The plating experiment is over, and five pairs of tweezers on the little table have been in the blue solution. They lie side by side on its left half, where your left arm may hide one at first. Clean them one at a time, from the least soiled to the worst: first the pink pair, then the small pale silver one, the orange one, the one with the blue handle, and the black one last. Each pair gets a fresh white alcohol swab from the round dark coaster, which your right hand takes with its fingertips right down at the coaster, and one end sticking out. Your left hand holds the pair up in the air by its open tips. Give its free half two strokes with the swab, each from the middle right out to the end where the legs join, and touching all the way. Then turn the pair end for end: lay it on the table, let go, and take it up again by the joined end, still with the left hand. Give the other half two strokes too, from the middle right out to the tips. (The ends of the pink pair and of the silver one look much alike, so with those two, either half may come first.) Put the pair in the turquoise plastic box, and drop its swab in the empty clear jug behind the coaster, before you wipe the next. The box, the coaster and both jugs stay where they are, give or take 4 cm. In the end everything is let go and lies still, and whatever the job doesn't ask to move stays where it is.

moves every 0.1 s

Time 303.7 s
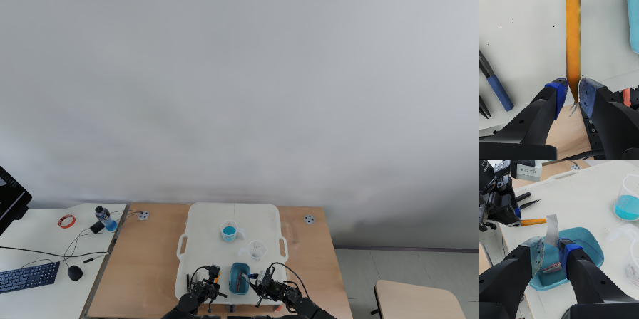C546 R513766332418534546548500587011e583720271 L478799330516594530594495466011e441736272

L496515503501499503490
L496515501
L497512501
L497510502501500502490
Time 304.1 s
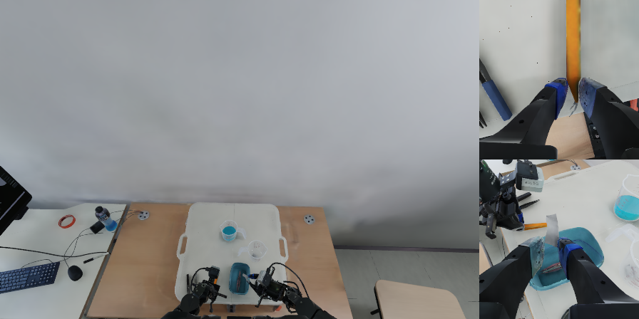C546 R513766332418534546548500587011e583720271 L477805331513594532595498468011e443736272

L498508502
L499508501
L498508502
L498508502501500502490
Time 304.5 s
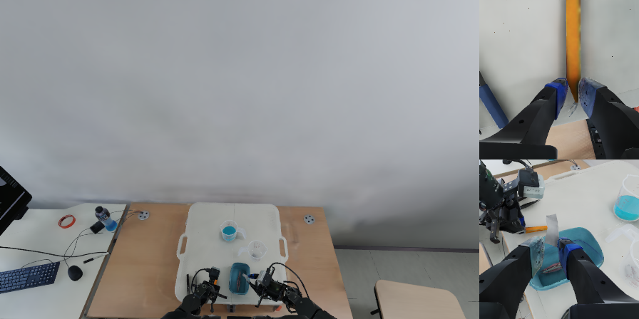C546 R513766332418534546548500587011e583720271 L477808331512594532595499468011e444737273

L498505502
L499502501
L498501500
L498501500
L498501500
L498501500
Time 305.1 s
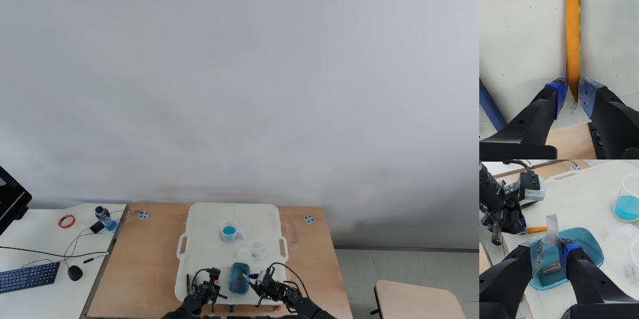C546 R513766332418534546548500587011e583720271 L477809331512594533595499467011e445737273

L498501500
L498501501
hold
hold
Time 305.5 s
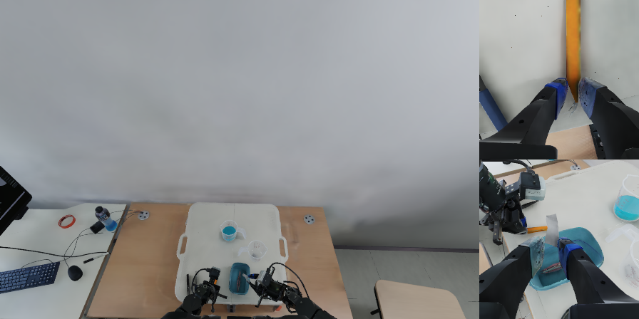C546 R513766332418534546549500587011e583720271 L477809332512594533595500467011e445737273

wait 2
L500500499499500500519
L500500499499500500519
L500500500500500500514
hold
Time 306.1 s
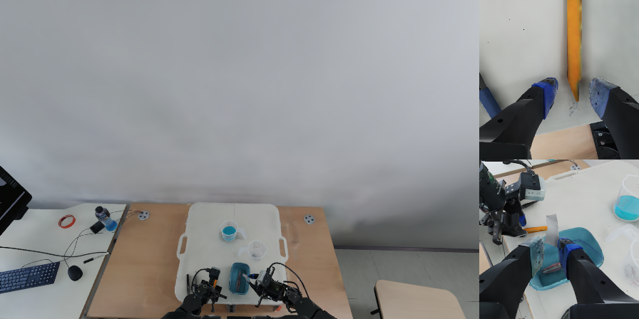C546 R513766332418534546549500587011e583720271 L477809332511594533595500468029e445737273

hold
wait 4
L501493503
L502487506500499500500
L505484518501498499500
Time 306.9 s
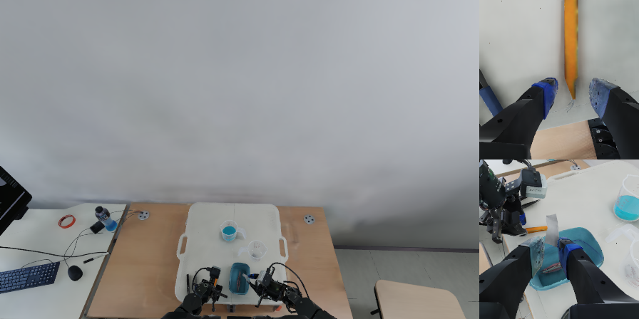C546 R513766332418534546549500587011e583720271 L477807333511594532595500468029e445737275

L505486527501497499500
L507492530502497499500
L506498525501497500500
L504501519
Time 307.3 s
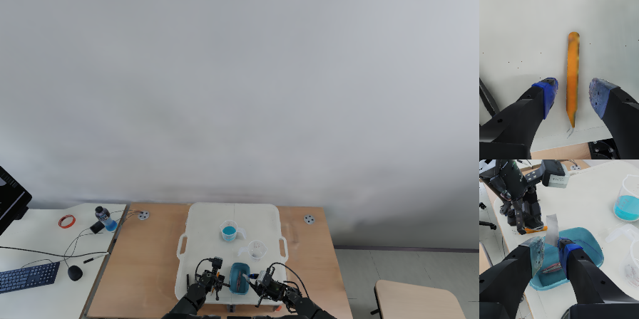C546 R513766332418534546549500587011e583720271 L480804342510594533596500471029e448737281

L503500513
L502503509500499499500
L501506507
L502506507500499500500
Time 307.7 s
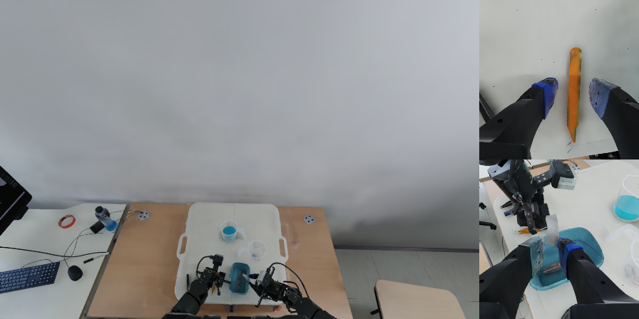C546 R513766332418534546549500587011e583720271 L480806345509594532596500472029e451737284

L502505507
L502502505
L500503502
L501505502
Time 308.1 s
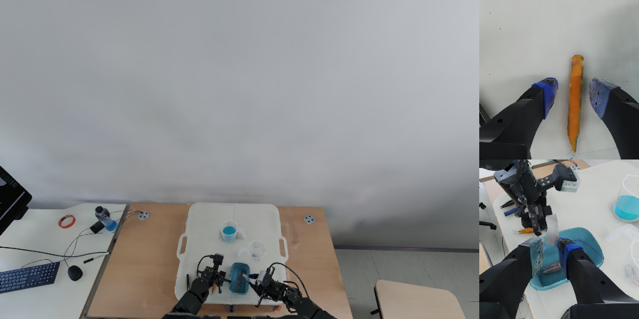C546 R513766332418534546549500587011e583720271 L480808346509594532596501473029e452737286

L501506501
L501503501
hold
hold
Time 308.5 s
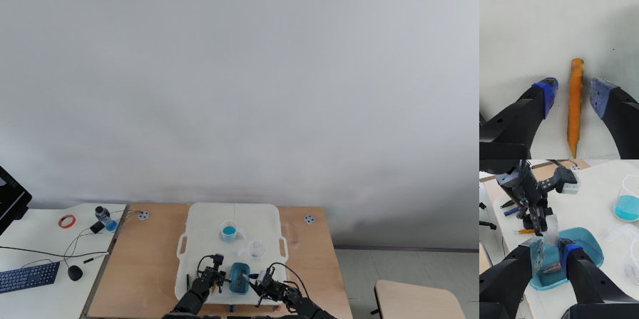C546 R513766332418534546549500587011e583720271 L480809347509594533596500473029e453737286

hold
hold
L500501499500499500471
L501501500500499500471
L500500500500500500485
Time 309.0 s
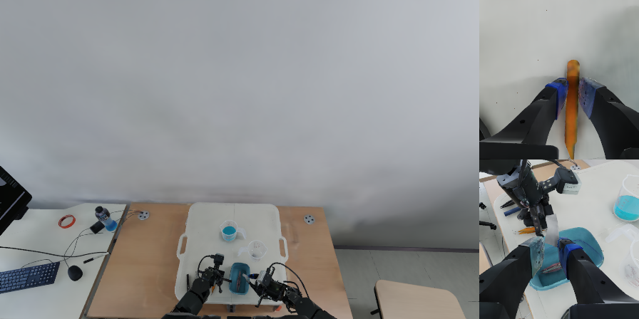C546 R513766332418534546549500587011e583720271 L481809347510594534596500473010e453737286

L499500500500500500490
L499500500500500500490
L500500500500500500490
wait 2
L502489500499500498490
L505478500499501495490
L512469503498503490490
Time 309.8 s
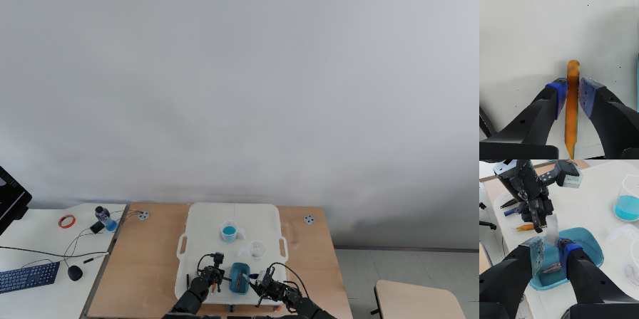C546 R513766332418534546549500587011e583720271 L482804346514594530596495472010e451737286

L517467502496504487490
L514472504498504489490
L515471506498504487490
L518468505495505484490
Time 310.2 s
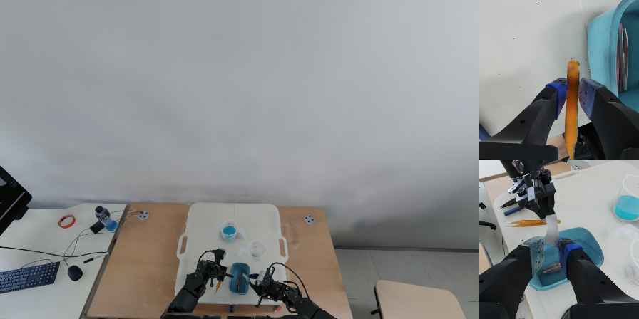C546 R513766332418534546549500587011e583720271 L490794345533592520591474467010e449736287

L512476507498503490490
R493497502 L511476507499503490490
R486494505 L518472502495505485490
R487494504 L512477507498503489490
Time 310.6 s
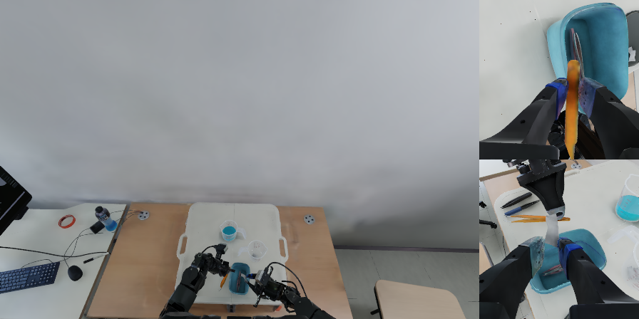C546 R510766332418535545548500587011e583721272 L495784346550586513583457465010e449735290

R485492506 L511476508498502490490
R483492507 L516473502495504487490
R485491506 L514477505498503489490
R490497505 L511481505499502491490
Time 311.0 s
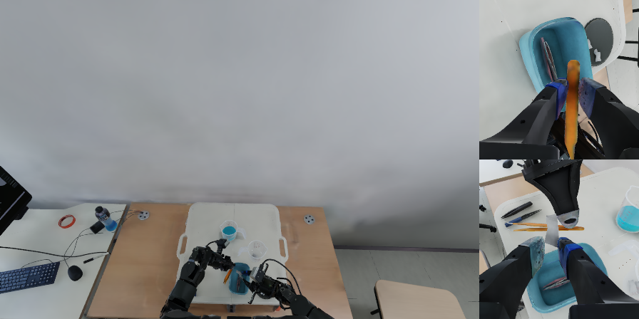C546 R506763334418534546549500587011e581723273 L501776346562578506574443464010e450734293

R493504504 L511482502497503491490
R494506504 L511481504498503491490e496494511
R496506503 L509484504499502492490e494493510
R497503503 L504491502500502496490
